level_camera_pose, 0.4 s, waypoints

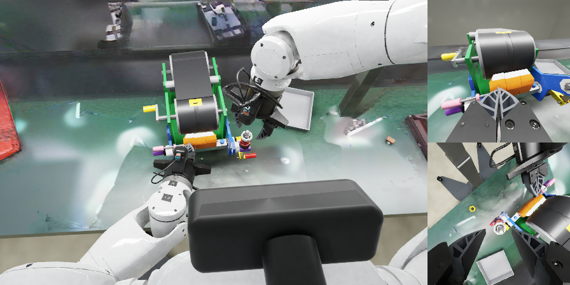R 95 632 411, -13 99 -6, -80 -7 60, 51. L -71 738 413, 10 42 90, 99 1 -12, 0. Camera 872, 0 87 50, 100 0 0
R524658353487599494420493560051 L482685353510542590599501488000

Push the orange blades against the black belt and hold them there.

R524658353487599494420493560052 L482684354511542590599500488000
